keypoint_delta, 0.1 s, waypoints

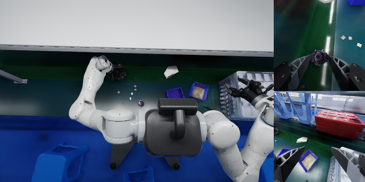R 556 737 253, -26 57 78, 94 -3 33, 80. L -103 997 407, 50 86 7, 14 -1 -99, 49. Camera 1030, 1 96 26, 100 -1 0

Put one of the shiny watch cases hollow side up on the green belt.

L498496525497501519500500487
